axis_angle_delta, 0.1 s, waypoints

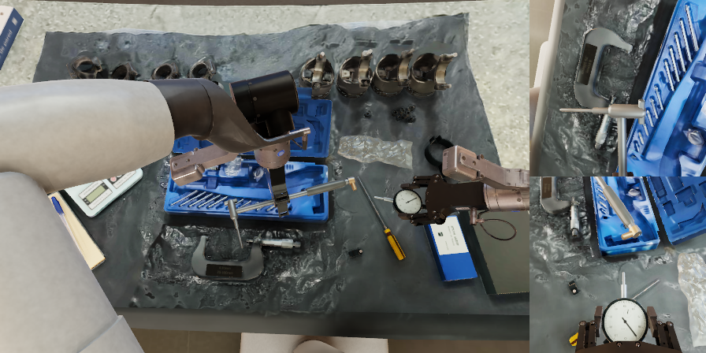R 365 -100 120, 10 68 -72, 99 -15 -1, 54. L 350 154 129, -22 -10 -97, 92 32 -24, 10. Camera 146 163 767, 36 3 -93, 7 -100 0

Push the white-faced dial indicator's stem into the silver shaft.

right position: -0.7 0.3 1.1; rotation: -0.01 -0.01 1.00 10.9; gripper: 3.0
left position: -1.0 -0.9 -0.2; rotation: 0.02 -0.01 -1.00 11.1; gripper: 0.0
